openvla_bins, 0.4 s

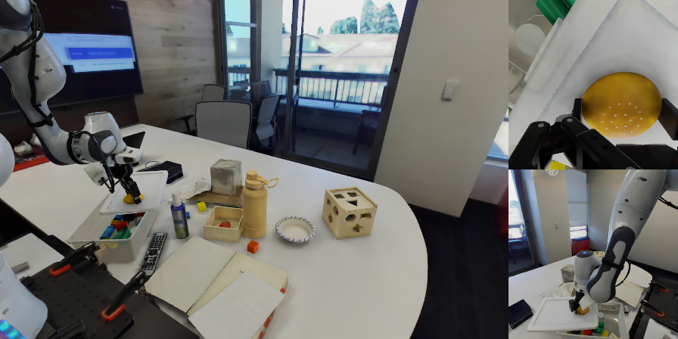R -471 114 965, 9 86 51, -70 -31 64, 75. Camera 643, -1 -90 -44

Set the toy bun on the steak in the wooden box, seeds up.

128 128 128 128 128 128 148
